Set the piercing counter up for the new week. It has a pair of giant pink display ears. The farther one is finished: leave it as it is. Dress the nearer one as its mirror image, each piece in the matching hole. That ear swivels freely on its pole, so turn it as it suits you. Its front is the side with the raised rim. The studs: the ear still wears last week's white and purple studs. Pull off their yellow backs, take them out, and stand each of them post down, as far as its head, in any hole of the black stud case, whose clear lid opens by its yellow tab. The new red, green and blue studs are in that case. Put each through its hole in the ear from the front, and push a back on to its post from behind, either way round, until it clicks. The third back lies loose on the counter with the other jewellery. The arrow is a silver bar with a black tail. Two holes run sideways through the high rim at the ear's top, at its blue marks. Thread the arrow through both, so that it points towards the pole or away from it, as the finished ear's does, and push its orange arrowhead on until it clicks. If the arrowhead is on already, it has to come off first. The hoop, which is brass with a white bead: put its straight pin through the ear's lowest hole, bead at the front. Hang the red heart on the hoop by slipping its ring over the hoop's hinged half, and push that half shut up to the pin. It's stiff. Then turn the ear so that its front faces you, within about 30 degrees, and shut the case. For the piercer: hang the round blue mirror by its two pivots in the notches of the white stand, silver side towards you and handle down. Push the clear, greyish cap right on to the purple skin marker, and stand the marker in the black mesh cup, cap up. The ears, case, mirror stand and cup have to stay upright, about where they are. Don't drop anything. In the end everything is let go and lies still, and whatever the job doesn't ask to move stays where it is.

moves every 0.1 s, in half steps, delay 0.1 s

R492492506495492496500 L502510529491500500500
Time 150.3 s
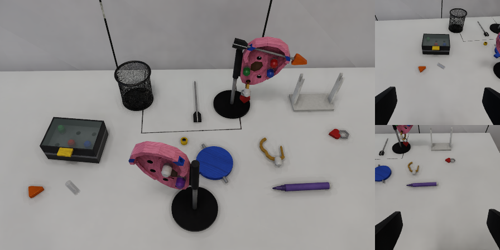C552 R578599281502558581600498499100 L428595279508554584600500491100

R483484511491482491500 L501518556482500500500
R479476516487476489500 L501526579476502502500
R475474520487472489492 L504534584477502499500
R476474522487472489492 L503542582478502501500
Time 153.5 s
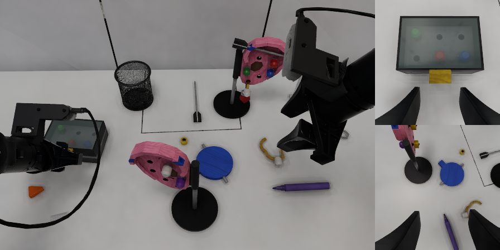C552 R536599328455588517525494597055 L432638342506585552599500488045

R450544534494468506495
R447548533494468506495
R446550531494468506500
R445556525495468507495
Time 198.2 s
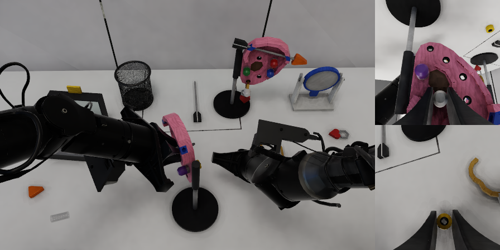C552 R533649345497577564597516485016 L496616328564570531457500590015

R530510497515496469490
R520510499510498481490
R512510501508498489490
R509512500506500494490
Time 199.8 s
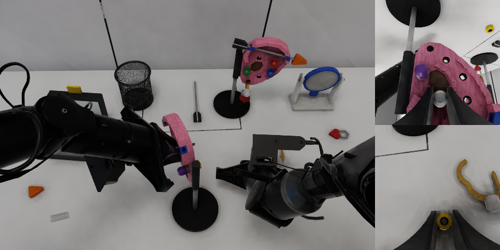C552 R537655345507571570599501489016 L496616328564570531457500590015

hold
hold
hold
R500500500500500500514
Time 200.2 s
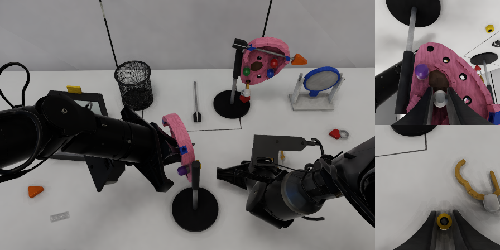C552 R537655345507571570599501489016 L496616328564570531457500590015

R500500500500500500513
R500500500500500500509
hold
hold
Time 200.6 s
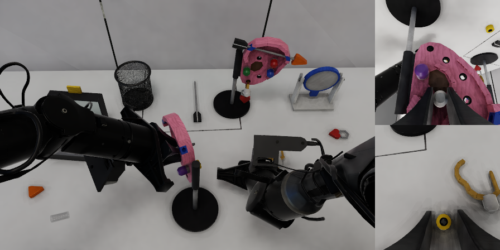C552 R537655345507571570599500489027 L496616328564570531457500590015

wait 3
R514462506502498504500
R531426511505496504500
R556426507503490510500
R571444501503484514500
R559472496500484513500
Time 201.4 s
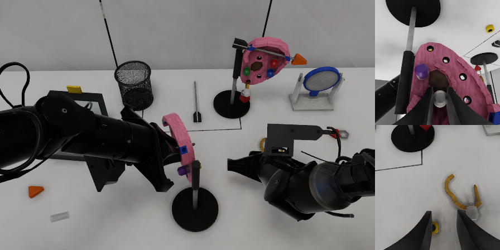C552 R543646346503570571600504493027 L496616328564570531457500590015

R502470487496476518500
R453456484493468522500
R414440478493462522500
R398432475492462518500
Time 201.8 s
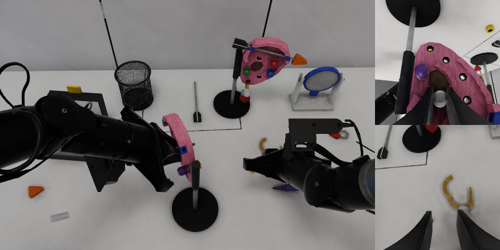C552 R543642343485572568599514507027 L496616328564570531457500590015

R393420469491460514500
R392412460491458509500
R409404449492460502500
R423400441494462497500
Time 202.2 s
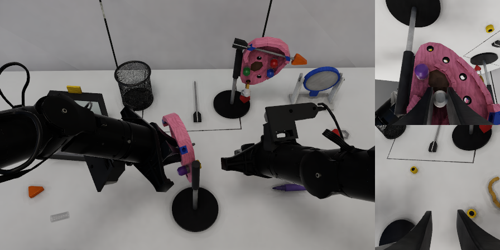C552 R526630337466574558594522528027 L496616328564570531457500590015

R450390436498470488500
R472382435500474479500
R486374448506486474500
R493370461510494472500
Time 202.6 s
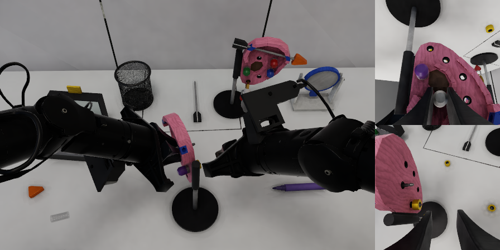C552 R517613327461578549588516545027 L496616328564570531457500590015

R471400484512504480509
R453430500510508488509
R444456510508508494505
R453474509504508495500
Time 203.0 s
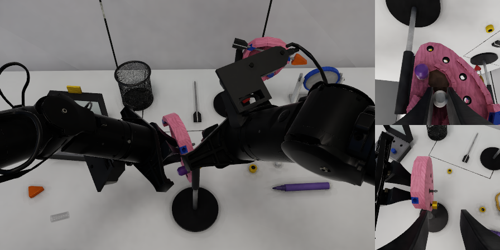C552 R511598324469579553589504546036 L496616328564570531457500590015

R462488514504506498500
R467496515504506500500
R470500516504504500500
R476498515
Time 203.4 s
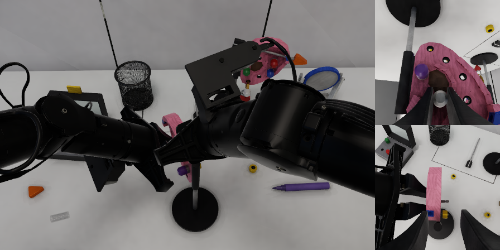C552 R504597325472579555590501544036 L496616328564570531457500590015

R478494514
R482492512504502503500
R482494512
R482494509
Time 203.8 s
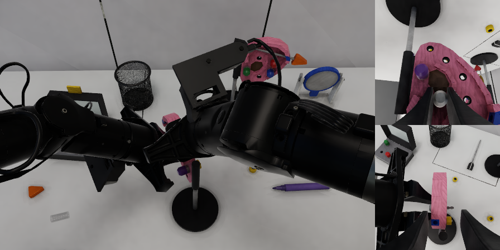C552 R501599327473578556590500543036 L496616328564570531457500590015

R481492510505502504500
R484490508
R488488507
R492486506
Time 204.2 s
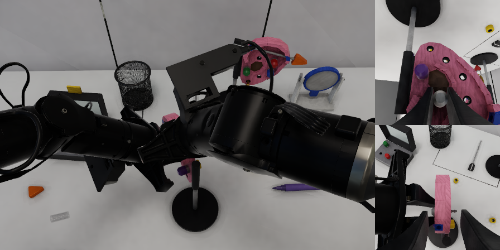C552 R499600328474578557591500542036 L496616328564570531457500590015

R491486505
R493486504
R493486504
R495490503
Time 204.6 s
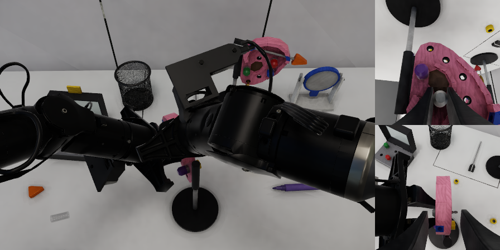C552 R499599328474577557591500542036 L496616328564570531457500590015

R496492502
R498496501
hold
hold
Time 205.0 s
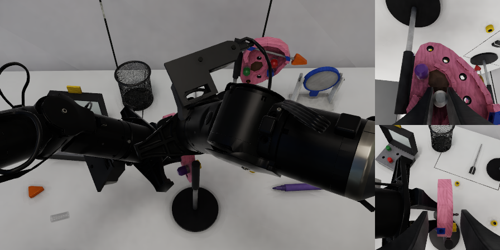C552 R498598329473577558591500542036 L496616328564570531457500590015

hold
R498508508500502500495
R497514515500504500495
R496520518500506500500
R498522517
R500514513
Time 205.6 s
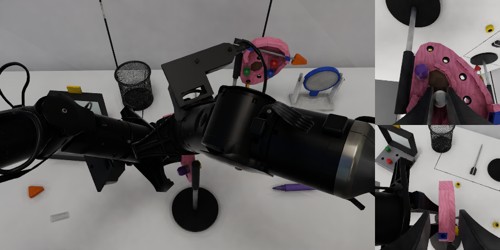C552 R497600330473576559591501541032 L496616328564570531457500590015

R502512512
R503514514
R502516517
R501516515
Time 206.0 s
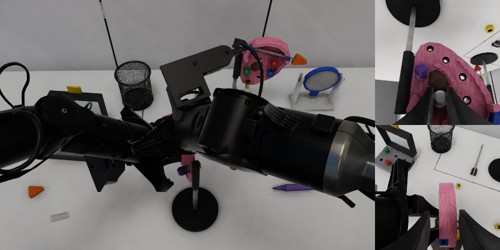C552 R496602331473576559592501540032 L496616328564570531457500590015

R501512511
R501510506
R502508504
R502506504
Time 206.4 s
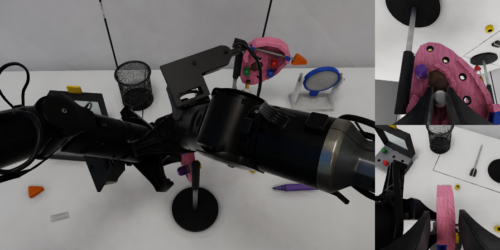C552 R496603333474576559592500540032 L496616328564570531457500590015

R502508504
R502508504
R502506504497502499484
R500504504497502499484
R502502504499502498493
R503500501500502500495
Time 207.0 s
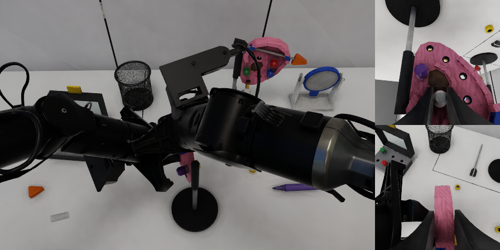C552 R496603333474576559592500540021 L496616328564570531457500590015

R503500501498502501495
R503500501500500500495
R503500501500500500505
hold
L495500498
L490498498500502500490
L486498496
L483498493
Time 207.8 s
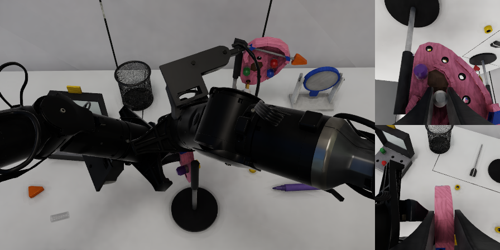C552 R496603333474576559592500540021 L495616329564570531457500590015

L480498492
L479498491
L481498490
L482498492
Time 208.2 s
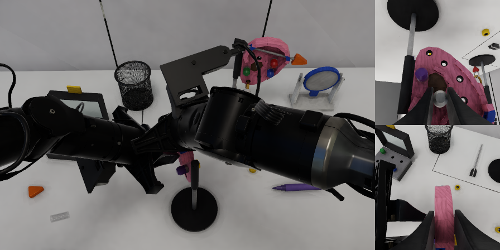C552 R496603334474576559592501539021 L492616327564570531458499591015

L482498492
L482498492
L484498491
L492498489
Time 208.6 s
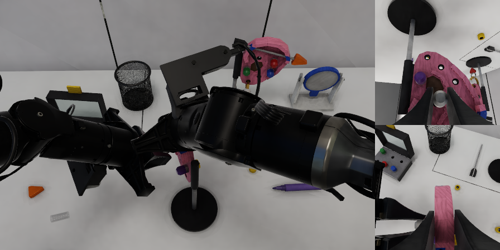C552 R496603334474576559592501539021 L489616327563571532457499590015

L497498490
L501496493
L502496495
L503496494
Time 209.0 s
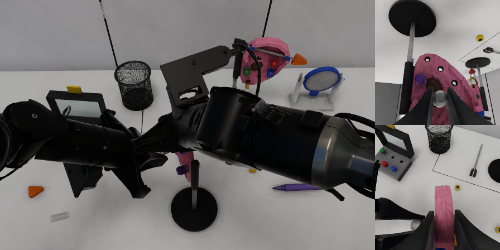C552 R496603334474576559592501539021 L488616326564571532457499590015

L503496494
L503498496
hold
hold
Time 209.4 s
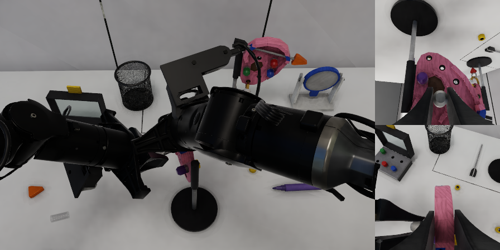C552 R496603334474576559592501539021 L488615326564570531457499590015

hold
hold
R500500500499500498515 L475504500506506508490
R500500500499500498515 L449508498513512516490
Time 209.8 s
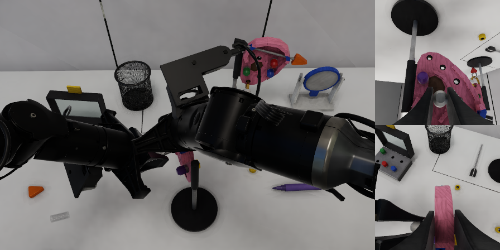C552 R496603334474576559592501539024 L488615326564570531458499591015

R500500500499500498509 L443512508522518524490
L448516517528522531490
R510476485 L457514521528522531490
R523452472 L460510523526518527490
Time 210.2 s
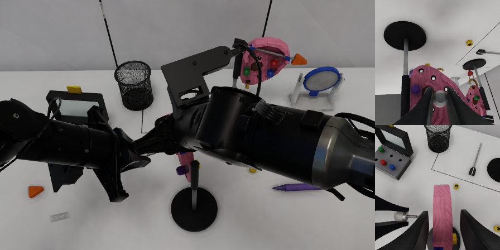C552 R497604333475577559592500539035 L480617326559574532467486593015

R531438465 L466508525524516524490
R549450481500494500500 L466504530527516524490
R565468499499490498500 L462502531528516526490
R565484511500490496500 L464502530524514524490
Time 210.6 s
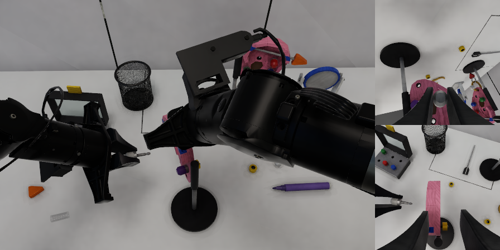C552 R504595330474577558592500540035 L475619328553577534480472594015

R548518522500488496500 L465500532524514524490
R528546528499484498500 L468498533524514524490
R520564533500482500500 L466496534524514524490
R522568536501484502500 L464496535524516524490
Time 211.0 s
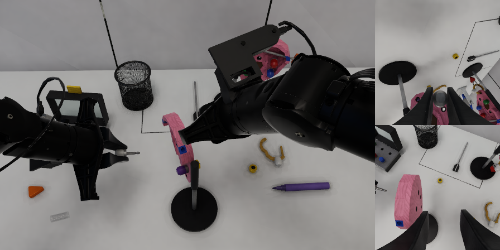C552 R513598334473579556589498545035 L470621331548580537492462592015

R525570539503488501500 L465496537525516525490
R530568539505490502500 L467496536525516525490
R533566537507494501500 L467494536525516525490
R536564538509496500500 L464494535523516526490
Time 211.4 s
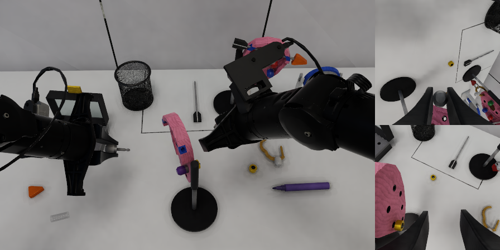C552 R519610339470579554586498551035 L465621334542581541506453588015

R536564538510498502500 L464494535523516526490
R535566536510500502500 L465492537523516526490
R536568533510500502500 L465492537523516526490
R535568531512500501500 L465492537522516524490
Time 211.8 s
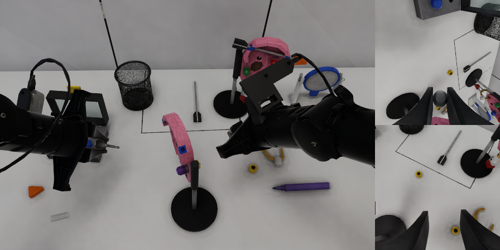C552 R526622345471577557586495551035 L459621336536582545520447582015

R534570525510498502495 L465492537521518527490
R531572520509498504495 L464490535521518527490
R528574514509496504500 L466490534521518527490
R519574497504492512500 L464492535520518528490
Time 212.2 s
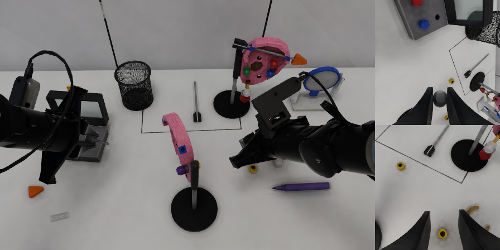C552 R533634348471575560586493550031 L454621339530582548535444575015

R512574480501488515500 L467490536520518528490
R507574471500488521500 L467490536519518526490
R499548478501492515500 L463490538520522530490
R494520489503494510500 L458492540522524536490
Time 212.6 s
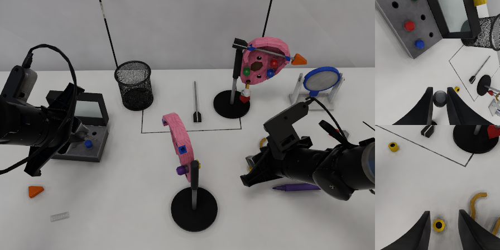C552 R537647345464573558584499554031 L449620342524582552549444566015

R490500498503496505500 L456496541523526540490
R494498501 L457498543523528540490
R493500499 L457502543522530538490
R494500501 L458508540521530539490
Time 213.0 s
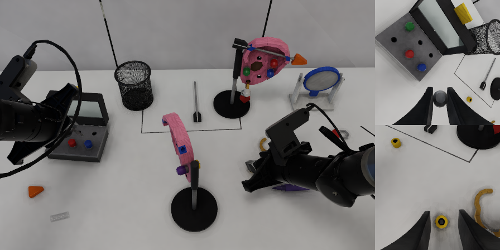C552 R537648345461571558584500555031 L442620346516581557568450553015

R496500500 L462514539519530540490
L462520536519530540490
L463526533517532541490
L465530532517532541490
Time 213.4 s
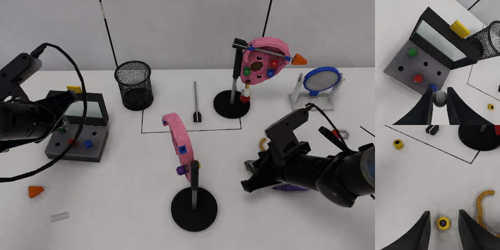C552 R536648345460571558583501556031 L435623351510578561585461536015

L466532530516532539490
L466532530516532539490
L467532527514532540490
L468530524514530540490
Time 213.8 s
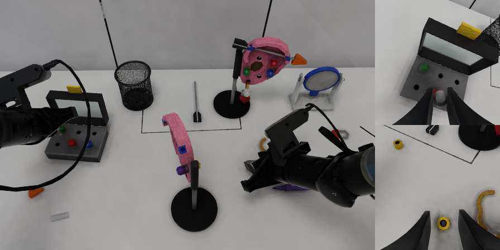C552 R536648345460571558583501555031 L430628354505576565596478518015

L479520520512522527490
L486520516510514519490
L491522514507510512490
L493526513506508511490
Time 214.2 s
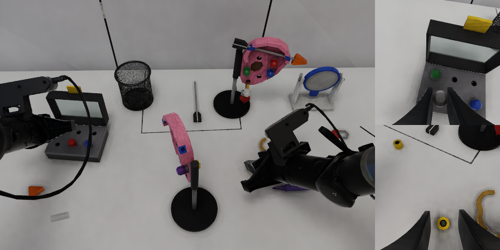C552 R536648345460571558583501555031 L426633356502574567600492506015

L494524510506506508490
L497520511506506508490
L497516511506506508490
L497516511506506506490
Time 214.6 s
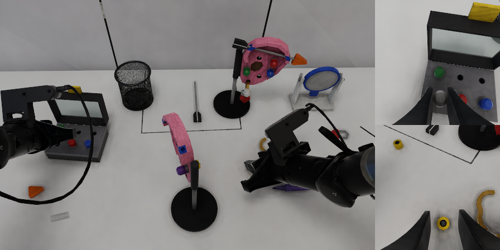C552 R536648345460571558583501555031 L425637356501573568600496503015

L496516509506504506490
L496514509506502503490
L498508510506502503490
L500502509
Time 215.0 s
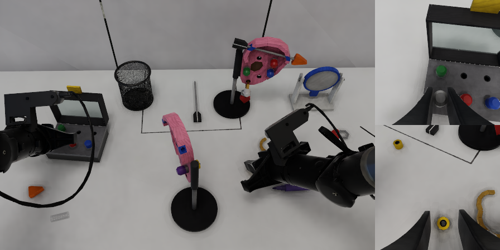C552 R536648345460571558583501555031 L424639356500573568600499501015

L500500509
L500500509
L502500508
L501500506
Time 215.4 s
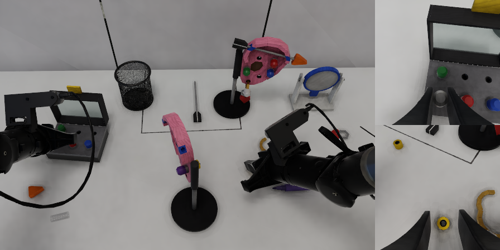C552 R536648345460571558583501555031 L424639357500572569600499501015

L500500504
hold
hold
hold
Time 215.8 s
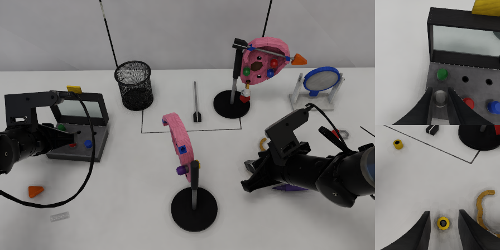C552 R536648345460571558583501555031 L424639357500571570600499501015

hold
R498518501 L500506500
R496530500 L500512500
R496532502 L500512500
R496526502 L502516499
R496522502 L502518499
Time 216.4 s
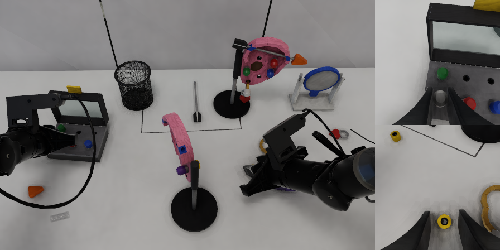C552 R536653345460571558583501556031 L424641357500571570600499501015

R496514502 L500514500
R496506502 L500514500
L502516499
L501516497
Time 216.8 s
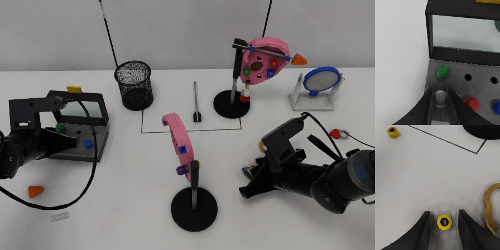C552 R536655345460571558583501556031 L424643358500571570600500500015

L501516497
L499518498
L499516498
L501510497
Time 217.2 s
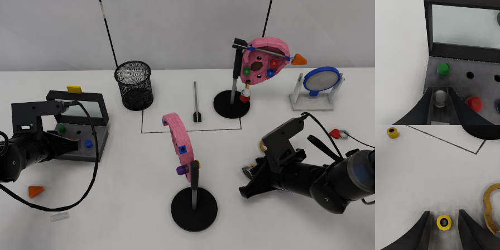C552 R536655345460571559583501556031 L424646358500571570600500500015

L502504499
hold
hold
L499502498499500498514
L499502498499500498512
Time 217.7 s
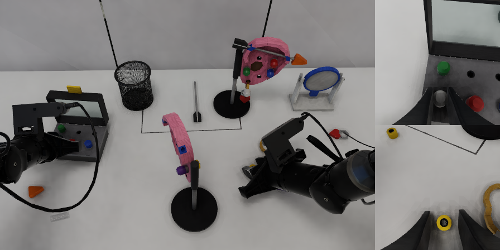C552 R536655345460571559583501555031 L424647358500571570600500500016

L502502499499500498508
hold
hold
hold
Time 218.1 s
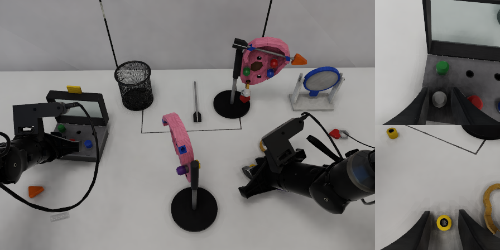C552 R536655345460571559583501555031 L424647357501571570600499500026

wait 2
L512470498498506501500
L526440498500510500500
L550436496500520500500
L564444500503524501500
L568462500503526501500
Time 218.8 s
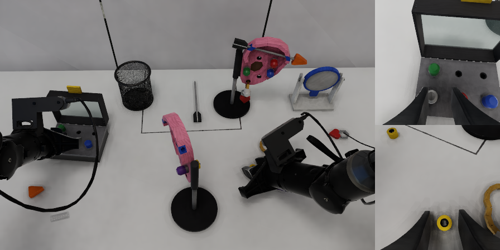C552 R536655345460571559583501555031 L428641356505572569600499494026

L556482499501520502500
L544494502503512501500
L536498504503506501500
L530500505
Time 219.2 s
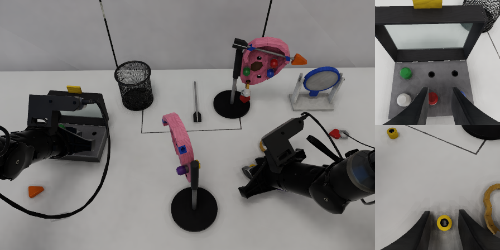C552 R536655345460571559583501555031 L437639355512573568599499484026

L525502505
L522502504503504501500
L521502505
L521502505
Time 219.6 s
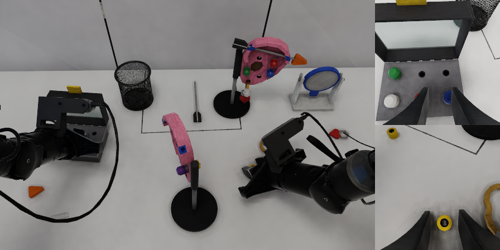C552 R536655345460571559583501555031 L440641355512573567599499483026

L521502505
L515500503
L509496504
L506496506
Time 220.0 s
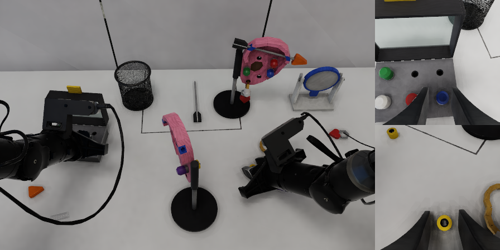C552 R536655345460571559583501555031 L442642355513573567598499482026

L506496503
L506496503
L505494504
L505496504
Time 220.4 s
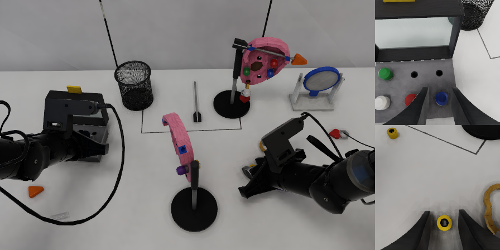C552 R536655345460571559583501555031 L442642355513573568598499482026

L504496503
L501496502
L501498502
hold
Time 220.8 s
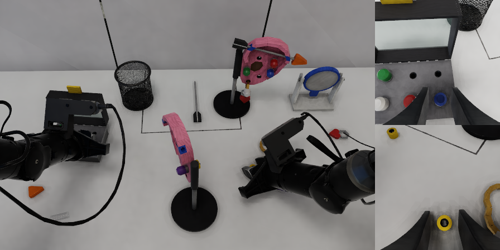C552 R536655345460571559583501555031 L443642355513572568598500482026

L501508502
L501516502
L501520502
L502516499
L501516497
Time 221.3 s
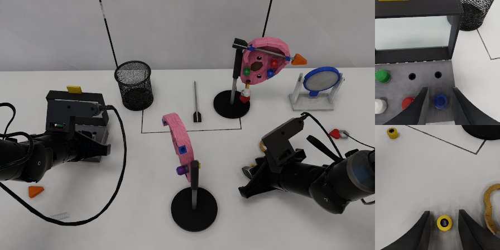C552 R536655345460571559583501555031 L443643356513572569598500482026

L501518497
L500522496
L499522494
L501518493
